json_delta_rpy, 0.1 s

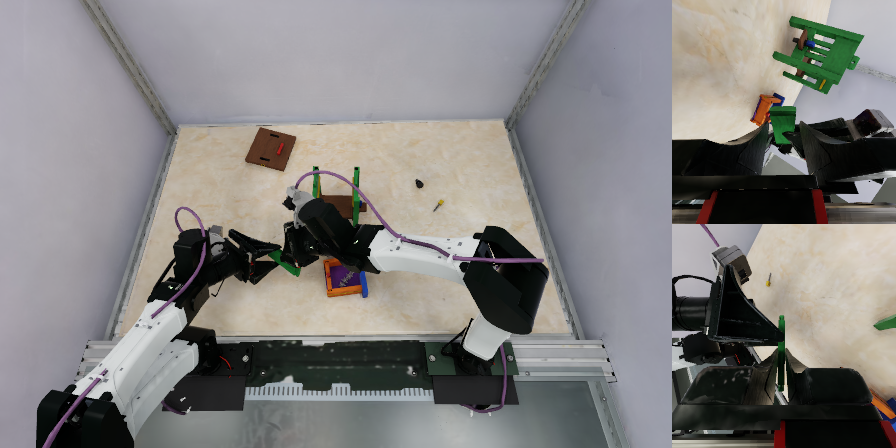R 213 121 134, 31 77 -55, 61 -61 -51, 10. L 220 152 121, 62 -61 -50, 46 -23 86, 48. Camera -108 -19 862, 48 3 -88, 0 -100 -3

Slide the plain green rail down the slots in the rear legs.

{"right": {"grip": 0.00}, "left": {"position": {"x": -4.9, "y": 4.6, "z": 4.0}, "grip": 0.54}}
